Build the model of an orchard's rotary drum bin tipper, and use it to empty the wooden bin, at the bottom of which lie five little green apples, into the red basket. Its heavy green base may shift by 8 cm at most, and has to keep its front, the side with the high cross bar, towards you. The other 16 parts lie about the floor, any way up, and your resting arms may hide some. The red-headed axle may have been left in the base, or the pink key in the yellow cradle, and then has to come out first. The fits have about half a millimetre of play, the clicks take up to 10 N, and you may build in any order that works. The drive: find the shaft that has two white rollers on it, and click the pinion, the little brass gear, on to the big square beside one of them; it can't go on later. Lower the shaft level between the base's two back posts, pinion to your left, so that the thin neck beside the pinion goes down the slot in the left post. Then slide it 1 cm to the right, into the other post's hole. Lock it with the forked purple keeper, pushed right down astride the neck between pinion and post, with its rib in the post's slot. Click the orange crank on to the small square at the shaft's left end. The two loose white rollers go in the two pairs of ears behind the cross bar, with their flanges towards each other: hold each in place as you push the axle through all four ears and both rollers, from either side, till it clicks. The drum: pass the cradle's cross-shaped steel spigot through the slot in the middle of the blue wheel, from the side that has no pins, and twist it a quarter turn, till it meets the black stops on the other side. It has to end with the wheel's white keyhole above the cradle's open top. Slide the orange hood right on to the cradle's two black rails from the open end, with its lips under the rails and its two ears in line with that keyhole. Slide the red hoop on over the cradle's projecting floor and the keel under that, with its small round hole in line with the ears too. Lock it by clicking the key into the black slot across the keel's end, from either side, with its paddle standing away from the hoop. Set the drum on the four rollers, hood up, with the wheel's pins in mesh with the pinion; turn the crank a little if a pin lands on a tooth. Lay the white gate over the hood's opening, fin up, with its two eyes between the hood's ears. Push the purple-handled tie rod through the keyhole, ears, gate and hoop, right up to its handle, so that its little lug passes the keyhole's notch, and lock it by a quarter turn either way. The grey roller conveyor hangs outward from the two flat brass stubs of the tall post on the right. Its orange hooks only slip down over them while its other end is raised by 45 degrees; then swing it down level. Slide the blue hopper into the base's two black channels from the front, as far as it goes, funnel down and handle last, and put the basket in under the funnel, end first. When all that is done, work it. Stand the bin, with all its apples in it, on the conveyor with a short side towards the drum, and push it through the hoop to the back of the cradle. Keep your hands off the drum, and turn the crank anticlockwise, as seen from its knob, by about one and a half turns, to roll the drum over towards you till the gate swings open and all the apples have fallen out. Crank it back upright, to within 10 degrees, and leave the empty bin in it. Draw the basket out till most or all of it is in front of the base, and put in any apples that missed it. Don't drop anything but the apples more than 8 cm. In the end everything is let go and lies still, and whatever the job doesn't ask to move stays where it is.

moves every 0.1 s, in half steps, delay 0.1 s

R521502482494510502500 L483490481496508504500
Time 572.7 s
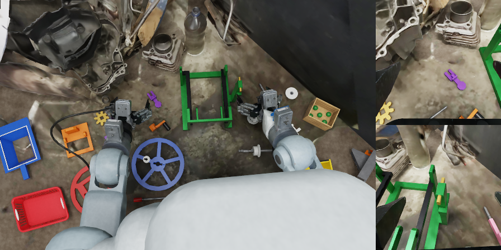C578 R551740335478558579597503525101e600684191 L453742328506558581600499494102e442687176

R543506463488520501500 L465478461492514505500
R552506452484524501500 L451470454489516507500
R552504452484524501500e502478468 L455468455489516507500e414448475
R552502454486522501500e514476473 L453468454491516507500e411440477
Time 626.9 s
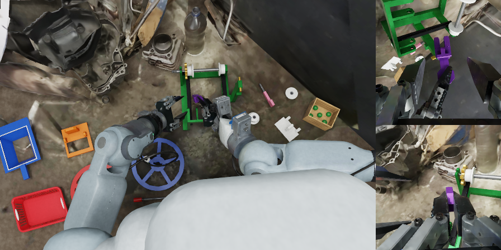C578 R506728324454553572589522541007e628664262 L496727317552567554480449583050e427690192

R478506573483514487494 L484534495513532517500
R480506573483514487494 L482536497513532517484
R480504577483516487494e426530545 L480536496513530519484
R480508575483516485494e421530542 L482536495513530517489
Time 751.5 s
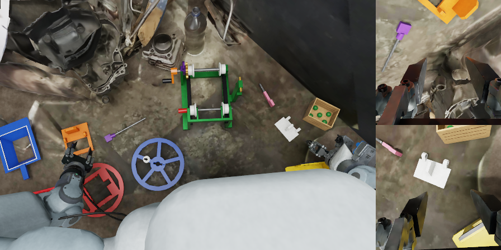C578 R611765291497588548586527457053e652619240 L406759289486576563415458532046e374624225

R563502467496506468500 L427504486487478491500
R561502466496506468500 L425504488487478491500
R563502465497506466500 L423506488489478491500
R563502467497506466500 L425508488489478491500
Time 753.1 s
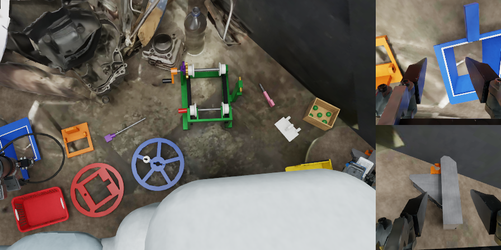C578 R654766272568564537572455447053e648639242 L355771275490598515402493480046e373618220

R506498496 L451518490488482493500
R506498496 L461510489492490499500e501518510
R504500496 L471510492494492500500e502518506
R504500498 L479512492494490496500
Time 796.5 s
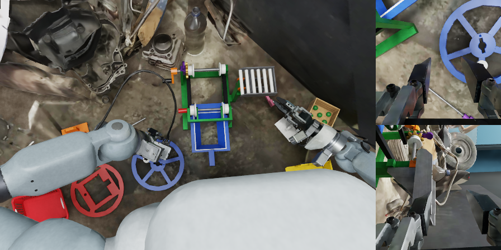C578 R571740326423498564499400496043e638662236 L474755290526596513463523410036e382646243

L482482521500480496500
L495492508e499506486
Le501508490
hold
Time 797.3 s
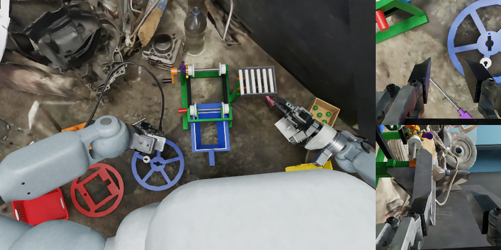C578 R571741326424499565499400497037e638661236 L471751295527595518477525406036e380644237

R454520442470504500469 L472484498507464492500
R450516442472504502489 L470484496509464493500
R450516444472504502500 L467486487509464491500
R452518444470504502500 L461488481507464490500
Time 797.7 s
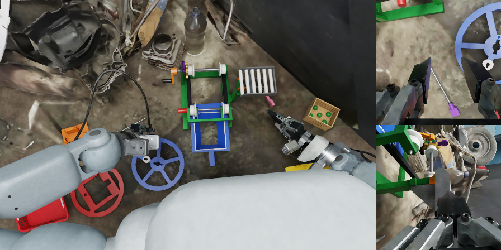C578 R564746316427513567498402518000e642655232 L466748296527591531504531405036e377639228

R454516444470504502500 L456492475507464492500
R452516444472502502500 L456492473507464492500
R454516444472502502500 L455496464507466492500
R454516444472504502500 L451496462507466492500
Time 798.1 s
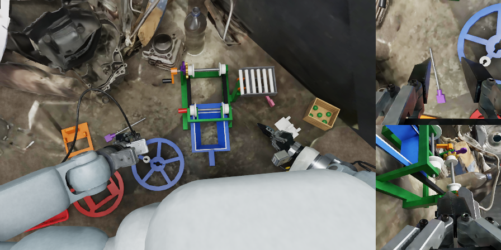C578 R556751306429527565499408538000e644650230 L457746292522587543531536412036e375631219

R454516444470504500500 L447502454507464492500
R454518444470504500500 L448504450507464492500
R454514446472504502500 L448508444505466490500
R454516444472506502500 L446510446505468492500
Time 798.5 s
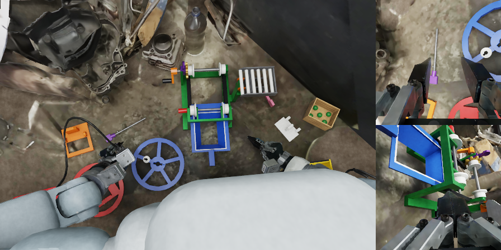C578 R548755296431541560500418557000e645648229 L446745284515583554555539426036e374623215

R456518445472506502500 L442514443504468494500
R454516444470504502500 L442516443504468494500
R454516446470504500500 L442520443504470494500
R454514448472504502500 L444520444504472494500
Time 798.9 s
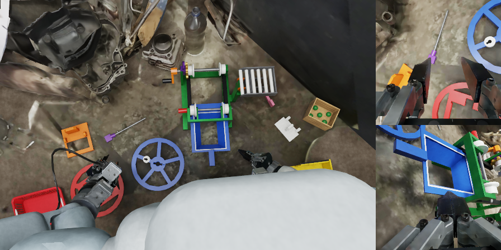C578 R542760286434552553503430572000e645649228 L437746276507579561571538441036e373618213

R452516444472504502500 L444522442502472494500
R456518445472504500500 L444522442502472494500
R454516446470506502500 L446524444504472496500
R456516447470506502500 L448526442504472496500
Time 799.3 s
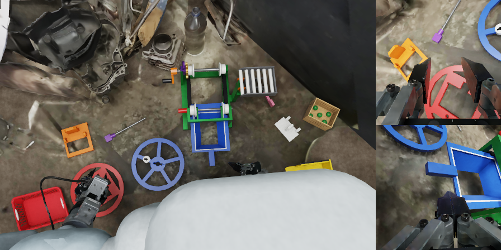C578 R532765274436564542506449586000e643652226 L425749265497576565585536462036e373619213

R453522458476504500500 L450528442504472494500
R450528470480502500500 L448530442504474494500
R454532499488502501500 L450532442502474496500
R464538521 L450532442502474496500
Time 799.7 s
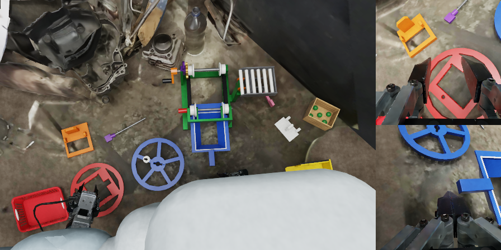C578 R523770267437570533508464593000e640659225 L416754255487573567593533481036e374625212

R481526519 L454532446504476494500
R495510508 L452534444504476496500
L454536444504476496500e510534473
L456538445504476496500e512534469
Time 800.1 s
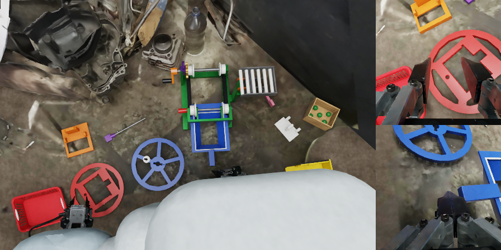C578 R519773269437570532509465593000e636664225 L408760244478571567596529500036e375632210

L454538444504474496500
L456538449504474496500
L461536453504478498500
L467532461504482498500
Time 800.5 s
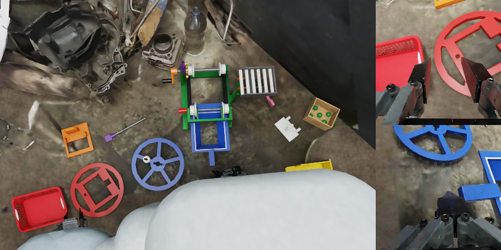C578 R519774269437571532509465593000e636664225 L400768234469570564595524519036e378638204

L472526468502486498500
L476512478502490500500
L481510483502492500500
L483514483502492500500
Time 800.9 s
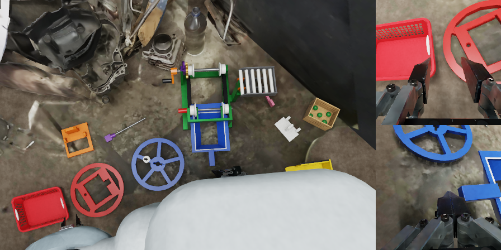C578 R519774269437571532509465593000e636664225 L396772229465570563594522528036e381640193

L483514483500492500500
L485510487500494500500
L489508491502494500500
L489510487502494500500
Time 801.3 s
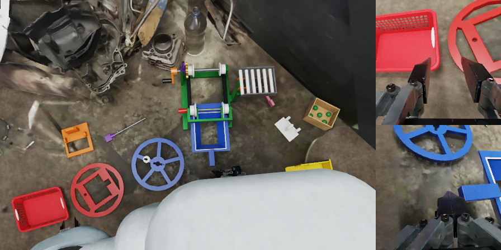C578 R519774269437571532509465593000e636664225 L394775226463569562592521532036e384641187

L489510487500494500500
L487508489500494500500
L492504495e512498477
L494502496e507498483
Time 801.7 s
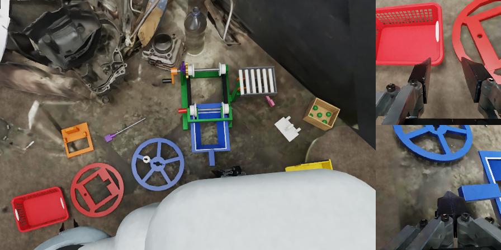C578 R519774269437571532509465593000e636664225 L393777224461569561591520536036e386642183

L494500498
L496502500
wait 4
R502502504
R501502510502498500500
R501502512
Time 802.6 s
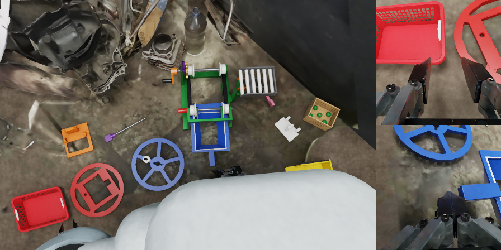C578 R520774269437571532508465593000e636664226 L393777224461569560591520536036e387641181

R499500512
R499500514
R499498512
R501498514
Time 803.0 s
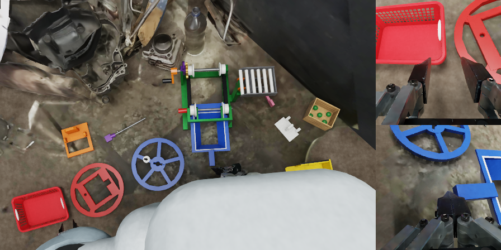C578 R520774272437571532507464593000e636665226 L393777224461569560591520536036e387641182

R499498514
R499498514
R499498514
R499498516
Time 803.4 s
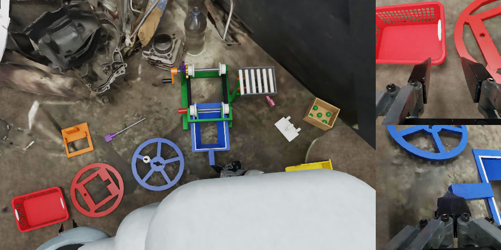C578 R520774273437571532507465593000e636665227 L393777224461569560591520536036e387641182

R499498516
R499498516
R501498516
R501498516
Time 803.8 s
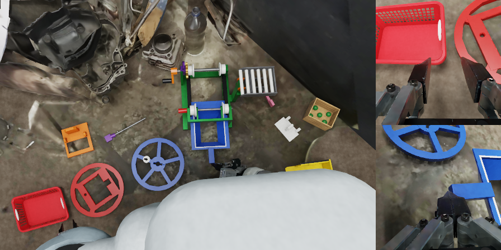C578 R519774276437571532507465593000e635666228 L393777224460569560591520536036e387641182

R499498514
R499498516
R499496516
R499498516
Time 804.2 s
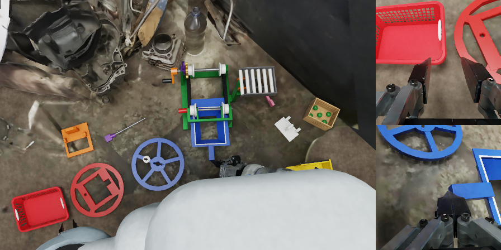C578 R519774278437571532507464593000e635666229 L393777224460569560591520536036e387641182

R499498516
R499498514
R499498514
R499498514
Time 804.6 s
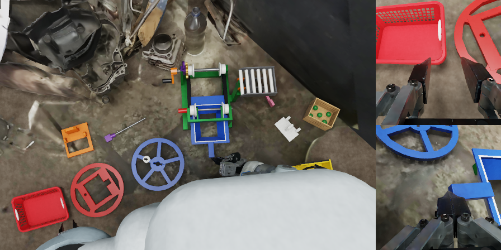C578 R519774280437571532507464593000e635666229 L393777224460569560591520536036e387641182

R499496514
R499498516
R499498516
R499498514
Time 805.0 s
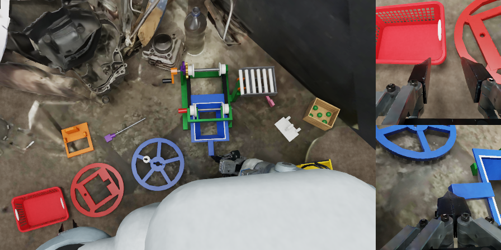C578 R519774282437571532507464593000e634667230 L393777224460569560591520536036e387641182

R499498514
R499498514
R499498514
R499498514
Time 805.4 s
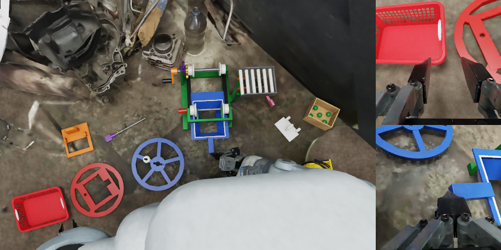C578 R519774285437571532507464593000e634667231 L393777224460569560591520536036e387641182

R499498516
R499496516
R499496516
R499498514
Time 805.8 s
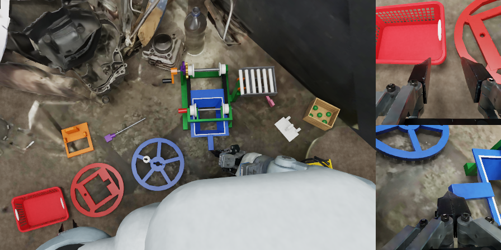C578 R519774287437571532507464593000e634668232 L393777224460569560591520536036e387641182

R499498514
R499498514
R499498516
R499498514
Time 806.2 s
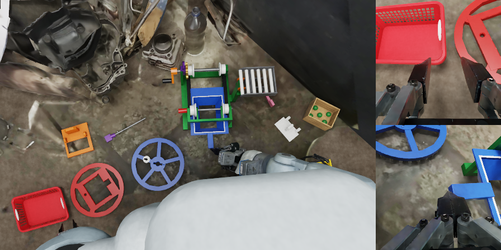C578 R519774289437571532507464593000e633668232 L393777224460569560591520536036e387641182

R499498514
R499498516
R499498514
R499498514
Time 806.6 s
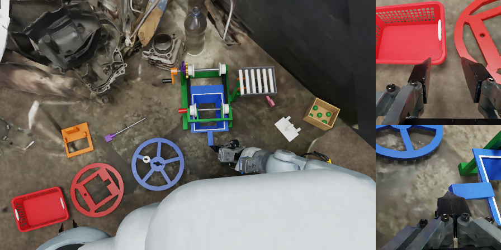C578 R519774291437571532507464593000e633669233 L393777224460569560591520536036e387641182

R499498514
R499496514
R499496516
R499498516
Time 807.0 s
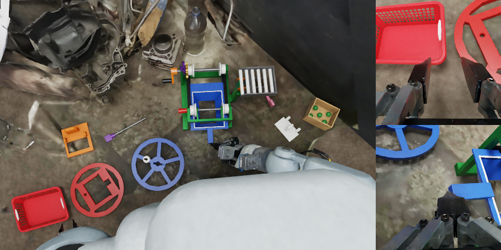C578 R519774294437571532507464593000e632669234 L393777224460569560591520536036e387641182

R499498514
R499498514
R499498516
R499496514
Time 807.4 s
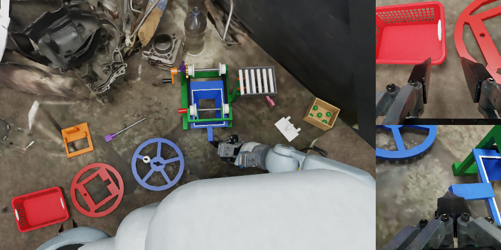C578 R518774296437571532507464593000e632670235 L393777224460569560591520536036e387641182

R499498514
R499498514
R501498514
R501498514
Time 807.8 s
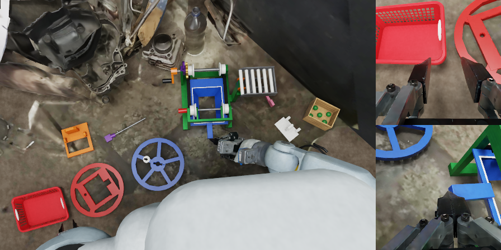C578 R518774298437571532507464593000e631670236 L393777224460569560591520536036e387641182

R499498516
R499496514
R499496514
R499498516
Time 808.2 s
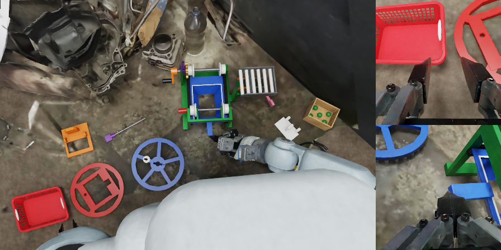C578 R518774300437571532507464593000e631671237 L393777224460569560591520536036e387641182

R499498514
R499498512
R499498508
R499496510
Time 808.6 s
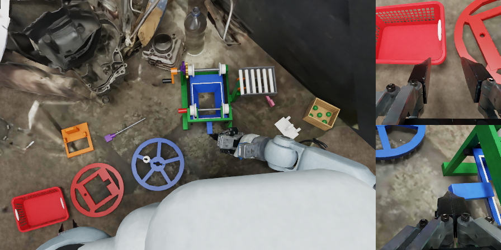C578 R518774302437571532507464593000e630671237 L393777224460569560591520536036e387641182

R499498510
R499498510
R499498510
R499496508
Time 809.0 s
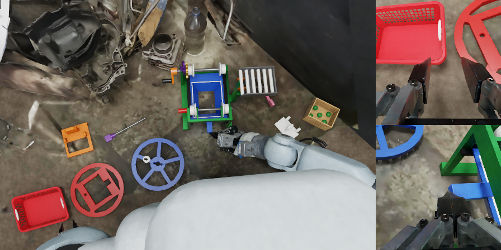C578 R518774303437571532507464593000e630671238 L393777224460569560591520536036e387641182

R500496506
R500496506
R500496506
R500496506
R500496506
R500498506
R500498506
R500498504
R500498504
R500498506
R500498506
R500498504
R500498504
R500498506
R500498506
R500498504
R500498504
R500496506
R500496506
R500498504
R500498504
R500498506
R500498506
R500498504
R500498504 L491514513
R500496506 L482528523
R500496506 L480528527e520516477
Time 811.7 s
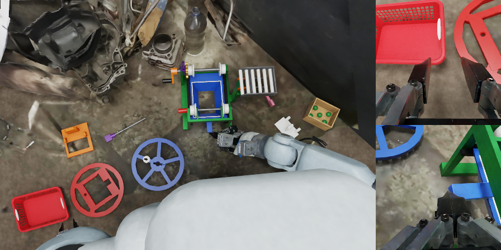C578 R518774303437571532507465593000e630671238 L392779225461570560591520536036e388642181

R500498504 L482522521e523512468
R500498504 L483516513
R500498506 L485512511
R500498506 L489510511
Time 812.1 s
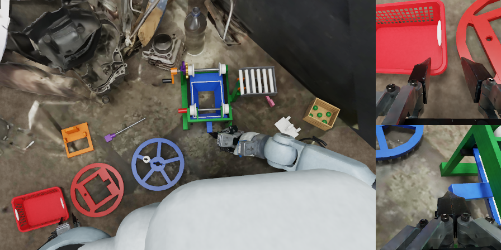C578 R518774303437571532507465593000e630671238 L389783229461569560591520536036e391645177

R500498504 L491510511e520508473
R500498504 L493508508e525506466
R500498506 L490504503
R500498506 L490508505
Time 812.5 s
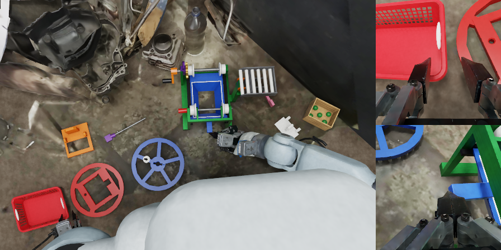C578 R518774303437571532507465593000e630671238 L388785231461569560591520536036e394646174

R500496504 L493508508
R500496504 L496504506502500500465e515504481
R500498506 L498502502502500500465e515502481
R500498506 L496500496500500502476
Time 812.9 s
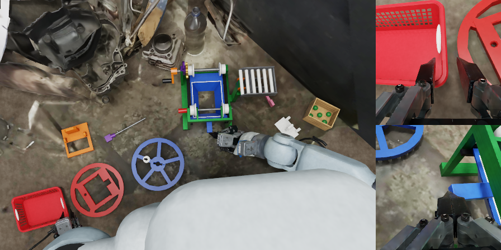C578 R518774303437571532507465593000e630671238 L387787232461569561591520536015e395647172

R500498504 L498498498498500502495
R500496504
R500498506
R500498506
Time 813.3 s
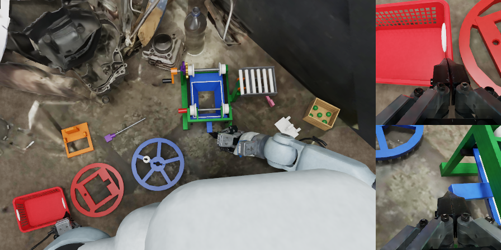C578 R518774303437571532507465593000e630671238 L387787232460569561591521536002e396647172

R500496504
R500496504
R500498506
R500498506
R500496504
R500496504
R500498506
R500498506
R505496480 L502472502
R509494455 L506444504500502500500
R534498450497500488500 L531456520502518498499
R555502458490498475500 L551480536502534496500e499480490
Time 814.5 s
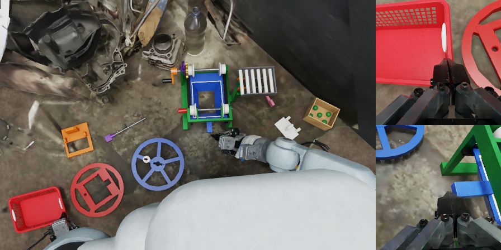C578 R520773300438571533508464593000e632669236 L387780233461569561592521534002e393642173

R562494473490498473500 L557492538502538498500e505490488
R562492479490498475500 L549492536502534500500
R562494479490498475535 L553494538500536498500
R564494481492500473535 L555494542500538498500
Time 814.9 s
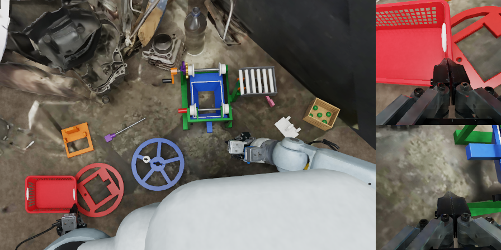C578 R534773295453584527501470595003e637662237 L399778241480568570598520509002e391639173

R564494479492498473527 L557494542502538498500e493496510
R562494477490498475509 L559494541502538498500e496498506
R566494481490500473500 L553494540502536500500
R564496479490498473500 L553492542502536500500
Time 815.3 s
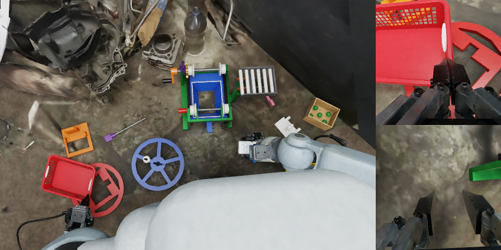C578 R549772292471593522496476597034e640658239 L410777249501568573596519481002e389639177

R564496479490498475500 L557492540502538498499
R566496479490500475500e490526441 L560494535502538498500
R568496479490500473500e470562391 L562498523502538500500
R567498469488504475500 L567500513500538500500
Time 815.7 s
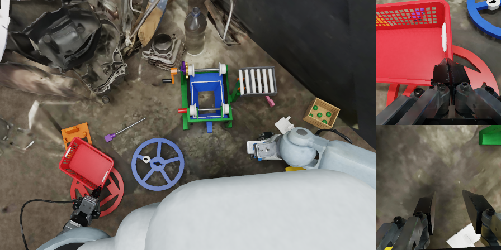C578 R563771291490598516489483598034e640658235 L422775256521567571588519456002e386638182

R566498473488504475500 L570500503500536500499
R566498477490502475500 L572498503502536498500e502510506
R562498477490502475500 L574500498500536498500
R566498475488500475500 L568500501502536500500
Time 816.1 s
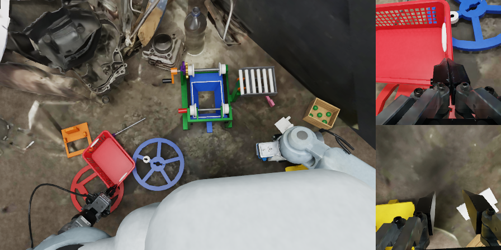C578 R577770287510599510488491599034e634667223 L436776256539567563573519434002e385640185

R564500477490500477500 L570498503502538498500
R570498481492500477500e497502488 L570500501502536498500
R568498479495502488500e506488470 L570500501502536500499
R566500475 L574500500500536500500
